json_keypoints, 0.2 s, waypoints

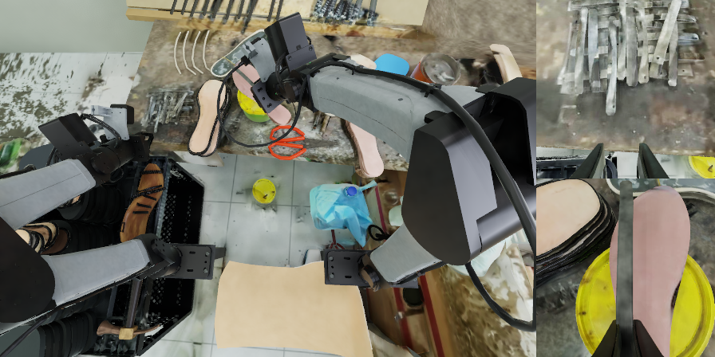R 414 30 118, 46 49 -74, 71 -70 -2, 9. L 315 345 55, 72 -5 -70, -2 -100 5, 22. Camera 51 -19 586, 28 4 -96, 3 -100 -4
{"right": {"points": [358.4, -29.0, 207.2, 403.3, 39.8, 118.5, 423.9, 19.5, 117.9]}, "left": {"points": [229.6, 350.5, 138.4, 315.0, 324.1, 55.7, 315.9, 365.6, 53.9]}}

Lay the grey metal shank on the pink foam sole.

{"right": {"points": [367.8, -25.9, 204.4, 419.9, 39.8, 117.8, 436.0, 22.7, 117.7]}, "left": {"points": [228.1, 353.0, 137.4, 315.5, 329.5, 55.8, 316.5, 371.6, 55.6]}}
